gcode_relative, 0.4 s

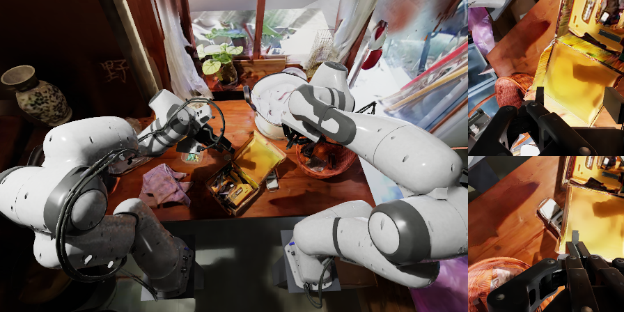R 338 -213 277, -15 22 -96, 61 79 9, 6. L 340 32 243, -17 -64 -75, 48 61 -63, 70. Camera -181 28 1105, 50 -2 -87, -5 -100 0

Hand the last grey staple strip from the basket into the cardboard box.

T1 G91 G1 X3.6 Y47.2 Z13.8 A10.6 B7.2 C-8.7 S0.0
T2 G91 G1 X5.1 Y7.3 Z15.1 A-12.2 B5.6 C3.7 S69.7
